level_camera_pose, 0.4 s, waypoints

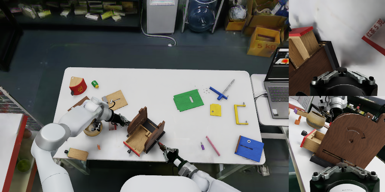R 54 1292 378, -65 26 71, 55 -49 68, 0. L -82 1328 498, 70 71 -4, -46 49 74, 0. Camera 1338, -2 89 46, 100 2 0
R513823344435526571555451568000 L479832374570571496454549574000

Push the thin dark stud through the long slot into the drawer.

R513823345435527572555451568000
